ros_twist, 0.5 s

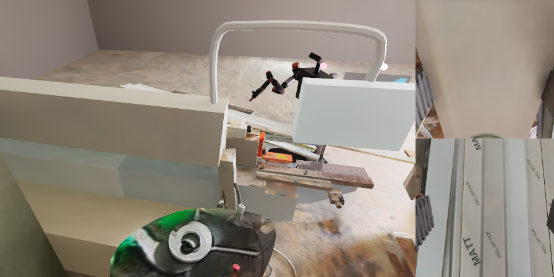R 526 -186 340, 41 -38 -83, -69 -72 -1, 70. L 272 430 254, -12 7 -99, -54 -84 0, 58. Camera 1347 2086 1412, -13 -83 -55, -99 16 0

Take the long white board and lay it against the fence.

right_twist: {linear: {x: 0.000, y: 0.000, z: 0.000}, angular: {x: 0.00, y: 0.00, z: 0.00}}
right_gripper: {position: 0.070}
left_twist: {linear: {x: -0.017, y: 0.056, z: -0.007}, angular: {x: -0.02, y: -0.01, z: 0.04}}
left_gripper: {position: 0.018}
